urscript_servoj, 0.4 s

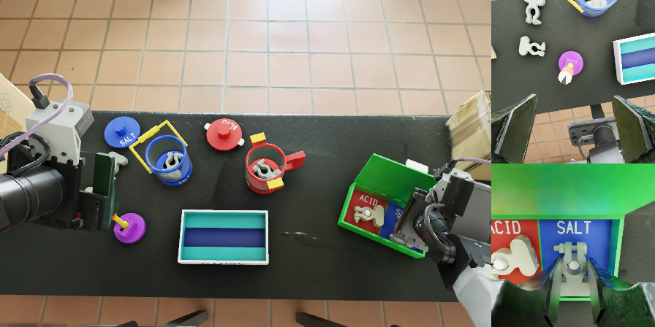R joints -16 68 29 -20 3 6, 236 -306 36, 49 -21 -85, -39 -92 0, 29. L joints 17 67 77 -71 14 25, 232 270 238, 51 -10 -85, -20 -98 -1, 83. Camera 102 30 702, 38 1 -93, 1 -100 0
servoj([-0.2816, 1.1881, 0.5117, -0.3428, 0.0601, 0.0971]) # right
rq_move(171) # right
servoj([0.2955, 1.1684, 1.3365, -1.2469, 0.2497, 0.4361]) # left
rq_move(11) # left

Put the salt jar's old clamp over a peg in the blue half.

servoj([-0.2664, 1.2284, 0.4776, -0.2833, 0.0794, 0.1030]) # right
rq_move(255) # right
